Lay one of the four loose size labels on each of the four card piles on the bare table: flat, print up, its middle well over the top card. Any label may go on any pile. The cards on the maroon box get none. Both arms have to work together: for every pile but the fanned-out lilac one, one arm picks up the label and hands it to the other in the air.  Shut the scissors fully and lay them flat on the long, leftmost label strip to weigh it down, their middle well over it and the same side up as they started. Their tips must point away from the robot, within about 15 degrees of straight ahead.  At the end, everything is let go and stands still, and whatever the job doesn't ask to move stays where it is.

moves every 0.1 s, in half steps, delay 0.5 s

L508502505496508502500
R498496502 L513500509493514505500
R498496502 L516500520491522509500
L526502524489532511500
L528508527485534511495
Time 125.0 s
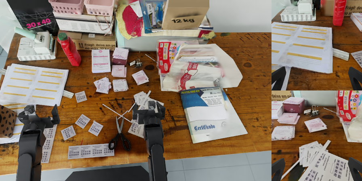C563 R532688327491538592600499510099e555684208 L416687318490535593599501511099e417684197

L524510524485532513494
L528510527485532511494
L530512525485532511500
L526512526485530513500
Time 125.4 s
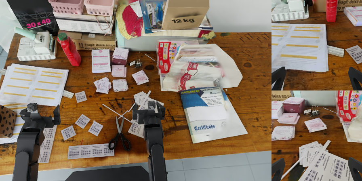C563 R532688327491538592600499510099e555684208 L421688320505544590599506491098e410682202

L526512524483530511500
L526512524485532511494
L524514526485532511494
L522516524483530511495
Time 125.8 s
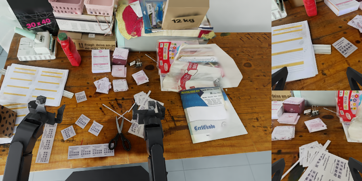C563 R532688327491538592600499510099e555684208 L427689324520553582595510470092e402679210

L524516526483530513500
L526516524483532511500
L524516524483532511500
L520518526483530513494
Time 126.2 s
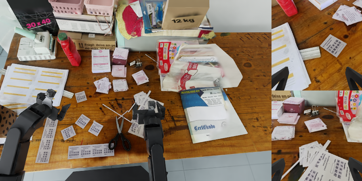C563 R532688327491538592600499510099e555684208 L435691328535565567583512445086e395674224

L520518524481528510494
L522518524481528510494
L526518524481530510500
L530520521481530508500
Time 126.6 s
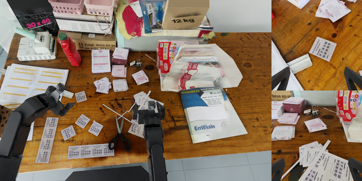C563 R532688327491538592600499510099e555684208 L440693332543574551568510428085e392669236

L532522519483528507500
L523518510488516503500
L514520505492502499500
L512522499
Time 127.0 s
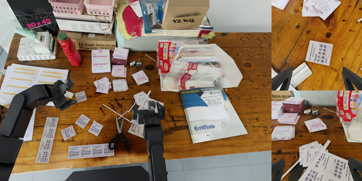C563 R532688327491538592600499510099e555684208 L443695336546583532550506413077e392661251

L514526497
L516524499
L516522499
L516522497
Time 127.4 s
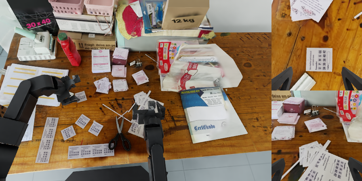C563 R532688327491538592600499510099e555684208 L446697339545587520539501408077e394655261

L516518497
L514514497
L512510497
L512508497
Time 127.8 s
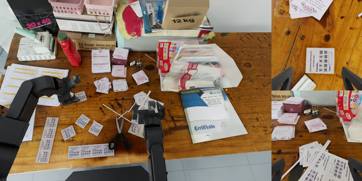C563 R532688327491538592600499510099e555684208 L446701339546587520540500408077e395655261

L512506497
L512506497
L510504497
L504504498
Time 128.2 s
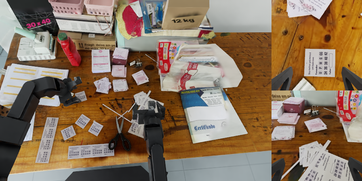C563 R532688327491538592600499510099e555684208 L447702339546587519540500408077e395655261

hold
hold
hold
hold
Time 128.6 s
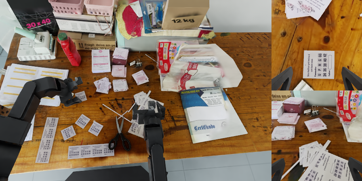C563 R532688327491538592600499510099e555684208 L448702339546587519539500408077e396655262

L506502501500502500500
L512506499
L512512499
L506514501
L498516500
L496514498
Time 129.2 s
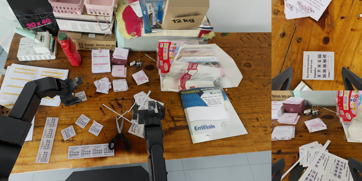C563 R532688327491538592600499510099e555684208 L448703339546587519539500408077e396655262

L500512500
L500510500
L500510498498500500492
L500514498498500500492
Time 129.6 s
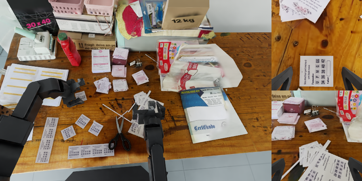C563 R532688327491538592600499510099e555684208 L450705339546587519538500407077e397655262

L498514500498498502472
L496516500496498502476
L496510502498494502488
L500500500500500500493
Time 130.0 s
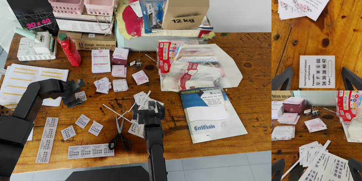C563 R532688327491538592600499510099e555684208 L450706339547586519537500407072e397655262

L500500500500500500493
L498500502500498500493
hold
hold
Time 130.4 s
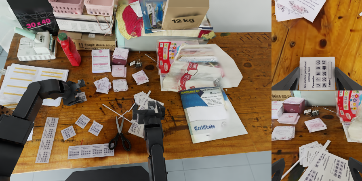C563 R532688327491538592600499510099e555684208 L450706339547586519537500407054e397655263

hold
L498502502498498500490
L496504502498496500490
L500480502
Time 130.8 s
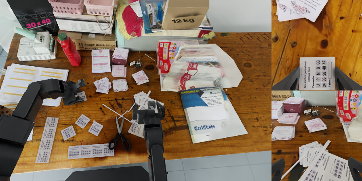C563 R532688327491538592600499510099e555684208 L450706339547586518536500407054e398655263

L502456502
L528454519
L555456539506500497490
L569464542504502496490
L566470544
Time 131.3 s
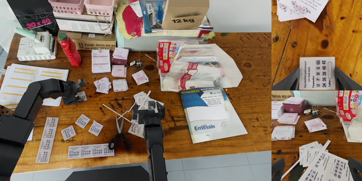C563 R532688327491538592600499510099e555684208 L450706339546587517538499407054e398655263

L551486539
L547494532
L544492528
L526492520
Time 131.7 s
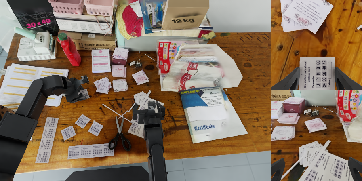C563 R532688327491538592600499510099e555684208 L459699343547586518538498408054e403654267

L517494516
L515498515
L519494516
L521490514
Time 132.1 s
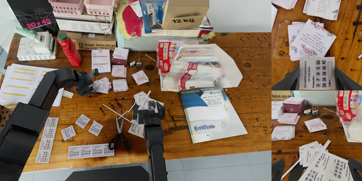C563 R532688327491538592600499510099e555684208 L468698349547587518538498408054e411651273

L513490513
L511494511
L511494511
L515492511
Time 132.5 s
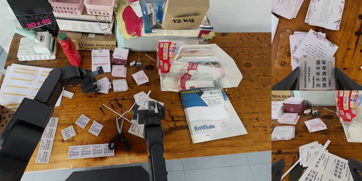C563 R532688327491538592600499510099e555684208 L473697352547587518538498408054e415648277

L509492509
L503492506
L499494506
L497494506
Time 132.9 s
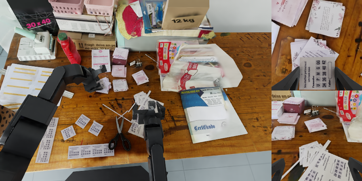C563 R532688327491538592600499510099e555684208 L475697353547587517539498408054e417646279

L498494504
L500496502
hold
hold
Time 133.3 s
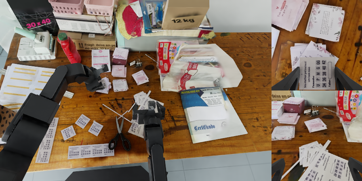C563 R532688327491538592600499510099e555684208 L476697354547587517538498408054e418645280

L506512503
L510526505
L510532501
L508528497
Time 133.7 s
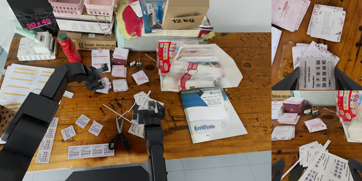C563 R532688327491538592600499510099e555684208 L476697354546587518538498408054e418645280

L502520498
L500516500
L500510500500500502516
L502504498500500500516
L502502500500500500512
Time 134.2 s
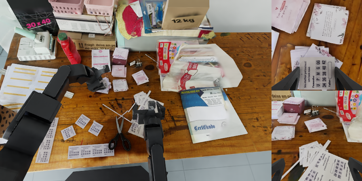C563 R532688327491538592600499510099e555684208 L478701355547586518538499407054e420644281

L504500498
L502502498
L504500500
L504500498
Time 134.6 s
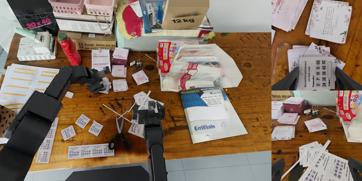C563 R532688327491538592600499510099e555684208 L477703355546587518538499408067e421643282

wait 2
R490500499496492498500 L492478495
R482500500494482495500 L483454490
R478496502495474493495 L474448474507498491500
R481492506493472489495 L450468455509494491500
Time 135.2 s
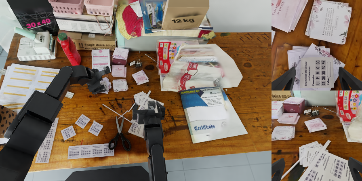C563 R532688327491538592600499510099e555684208 L478703355546587518538499408068e421644281

R487490509495478492500 L448492453505494492500
R483490509497478494500 L456498450505496494500
R482496504495476492500 L462484450509496493500
R483496507495476492500 L457482446511494491500
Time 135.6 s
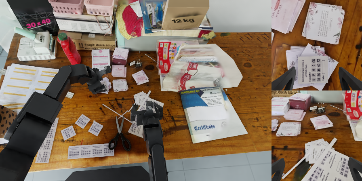C563 R528690325480544588597499523096e558683210 L476696351547587518538499407068e417649276

R485498509493478491494 L446500435505494492500
R485502509493476491494 L448500433505494492500
R483502509493476491500 L451492439507494495500
R487504509493478489500 L451492437507496493500
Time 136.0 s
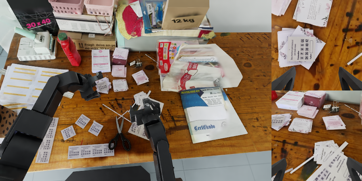C563 R523688325468547582593497537094e565682214 L471695342550584521539499408068e409658266

R483504507493476491500 L449494437507496493500
R485504507491476491500 L447496437507494495500
R489504509491478491493 L450494435507494495500
R487502509493478491493 L452492433507494495500
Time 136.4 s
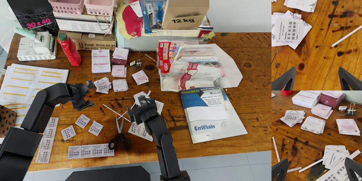C563 R518687326457553573585495553088e570679221 L463697329553582524543499410068e402666251

R487506507493478491500 L450494435505494494500
R487506507493476491500 L450494433505496494500e451494419
R489506509491476491500 L450494435506496497500
R491504511491478491500 L450494433504496496500
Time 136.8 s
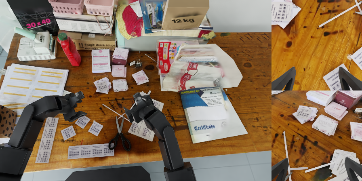C563 R513687326447558562574496567085e575676229 L456697317556578527545499411068e395670237

R491506509493480491494 L455498440505496494500
R493508507493482491494 L462500450504496496500
R495508508493486491500 L466502459
R499506510495488493500 L469500467504498500500
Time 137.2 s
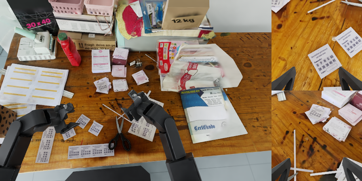C563 R508687326438563546558498581081e577673239 L448698303559574532548499412068e388671220

R501504506496492496500 L474498476
R505508507497494494500 L475506484
R506506505496494496500 L483510492
R505502507498496496500 L484512495
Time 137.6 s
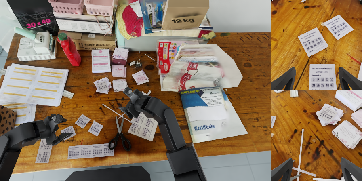C563 R504687326435567535547499588075e578670246 L443698294562571534550498413068e384670210

R507504507498496496500 L483516492
R506506505498494496500 L485518491
R505504507496496496500 L483522490
R507502507 L484518495
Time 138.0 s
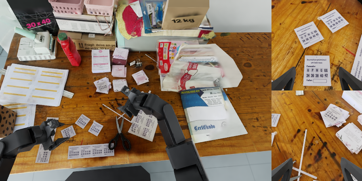C563 R502687326434569530542501591075e578668250 L442699292562570535550499413068e383669206

R507504507 L484512497
R510506505 L486508497
R510504505 L486506497
R510504505 L486506497
